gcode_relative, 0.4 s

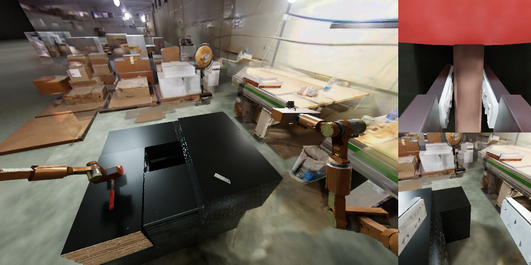R 738 -411 555, 97 1 -26, 1 -100 0, 56. L 666 607 34, 30 12 -95, 39 -92 1, 17. Base. Camera 117 0 883, 79 0 -61, 0 -100 0

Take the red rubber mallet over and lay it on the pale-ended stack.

T1 G91 G1 X0.0 Y0.0 Z0.0 A0.0 B0.0 C0.0 S55.6
T2 G91 G1 X0.1 Y0.5 Z-7.0 A0.0 B0.0 C0.0 S0.0
